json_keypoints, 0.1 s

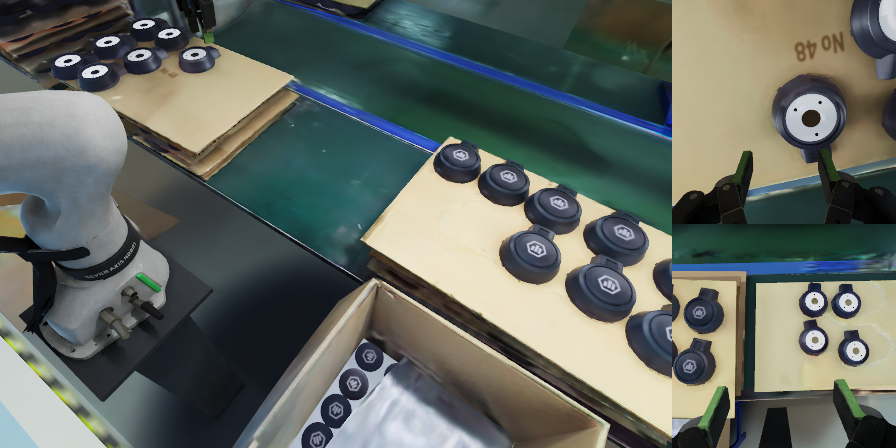R 350 -523 391, 49 -1 -87, 2 -100 2, 91. L 515 769 175, -4 1 -100, 20 98 0, 63. Camera -44 -21 626, 49 32 -81, 57 -82 2
{"right": {"points": [290.5, -522.5, 495.5, 348.5, -467.9, 390.0, 351.2, -578.7, 392.4]}, "left": {"points": [520.4, 768.2, 294.7, 523.8, 810.1, 174.9, 507.1, 728.5, 174.8]}}

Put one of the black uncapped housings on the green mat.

{"left": {"points": [551.2, 798.8, 272.3, 551.2, 840.2, 152.2, 551.8, 756.9, 152.4]}}
